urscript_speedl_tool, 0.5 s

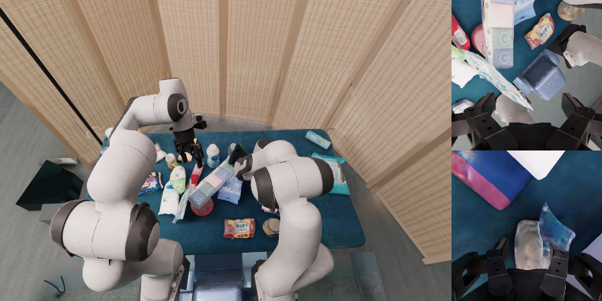R 188 1181 575, 0 100 0, -87 0 -49, 50. L -117 830 463, 18 84 -51, 72 -47 -51, 85. Camera 1210, 2 84 54, 100 -2 0

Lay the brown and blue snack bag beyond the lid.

speedl(in_tool([0.001, 0.000, 0.007, 0.00, 0.01, 0.01]), a=5) # right
rq_move(161) # right
speedl(in_tool([0.000, 0.000, 0.000, 0.00, 0.00, 0.00]), a=5) # left
rq_move(0) # left
